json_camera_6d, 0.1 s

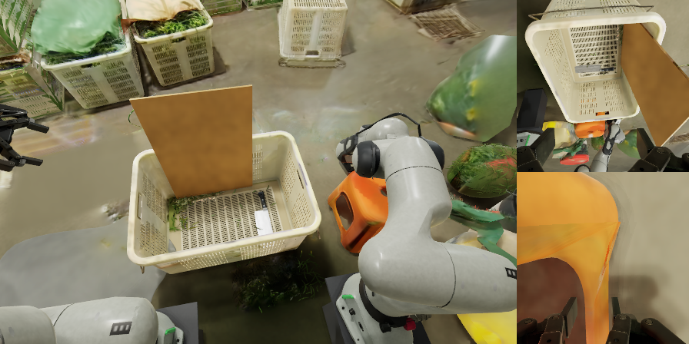R 491 88 1319, 5 79 61, -13 -60 79, 40. L -507 -61 624, 62 23 75, -19 -89 42, 87. Camera 1205, 0 -54 -84
{"right": {"position": [0.491, 0.088, 1.319], "rotation": [-0.990, 0.118, -0.077, -0.133, -0.604, 0.786], "gripper": 0.040}, "left": {"position": [-0.507, -0.061, 0.624], "rotation": [-0.763, 0.403, 0.505, -0.187, -0.886, 0.424], "gripper": 0.087}}

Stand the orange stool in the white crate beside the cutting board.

{"right": {"position": [0.494, 0.088, 1.326], "rotation": [-0.988, 0.130, -0.086, -0.149, -0.618, 0.772], "gripper": 0.040}, "left": {"position": [-0.507, -0.061, 0.624], "rotation": [-0.763, 0.403, 0.505, -0.187, -0.886, 0.424], "gripper": 0.088}}
